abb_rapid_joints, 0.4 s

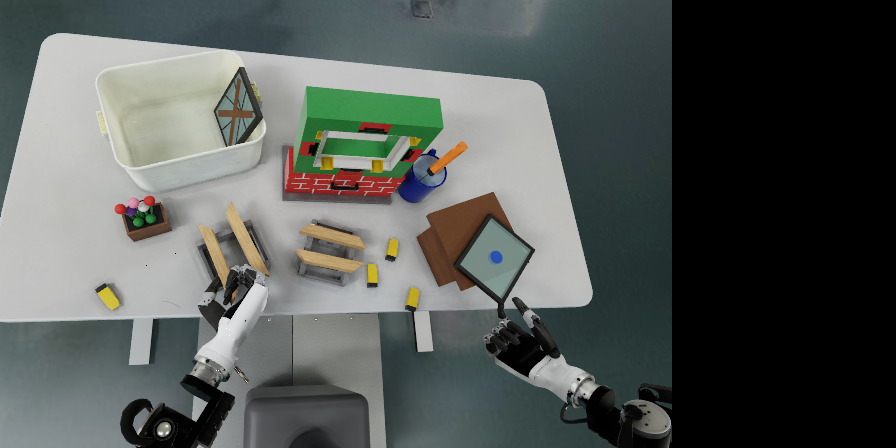R joints 68 -75 -44 127 74 11 24, 289 -273 103, 100 4 -1, -1 -2 -100, 37, tips -65 118 176, -73 175 192, -67 123 143, -86 121 132, -107 126 124. L joints 24 15 -65 -111 -113 4 -1, 324 218 47, 69 39 -61, 45 -89 -7, 18, tips 31 116 190, 33 172 200, 40 128 150, 61 130 141, 82 136 135. Camera 195 170 748, 31 -19 -93, 0 -98 20
T_ROB_R: MoveAbsJ [67.7,-74.5,-44.1,126.7,74.2,10.9,23.8], vmax, fine, tool0;
T_ROB_R: g_MoveTo 36.8;
T_ROB_R: Set_thumb [-65.2,118.4,176.0];
T_ROB_R: Set_index [-73.2,174.9,192.0];
T_ROB_R: Set_middle [-66.5,122.9,143.1];
T_ROB_R: Set_ring [-86.4,121.2,132.4];
T_ROB_R: Set_little [-107.2,125.8,123.9];
T_ROB_L: MoveAbsJ [23.9,14.9,-65.2,-110.7,-112.8,4.2,-1.5], vmax, fine, tool0;
T_ROB_L: g_MoveTo 18.2;
T_ROB_L: Set_thumb [30.9,116.2,190.4];
T_ROB_L: Set_index [33.4,172.1,199.7];
T_ROB_L: Set_middle [39.8,128.4,149.8];
T_ROB_L: Set_ring [60.5,130.2,140.8];
T_ROB_L: Set_little [81.5,135.6,134.6];

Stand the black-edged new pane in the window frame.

T_ROB_R: MoveAbsJ [67.0,-69.9,-42.1,128.1,78.4,12.0,29.5], vmax, fine, tool0;
T_ROB_R: g_MoveTo 41.0;
T_ROB_R: Set_thumb [-65.1,118.6,176.0];
T_ROB_R: Set_index [-73.2,174.3,192.0];
T_ROB_L: g_MoveTo 0.0;
T_ROB_L: Set_thumb [30.9,116.3,190.4];
T_ROB_L: Set_index [33.4,172.0,199.7];
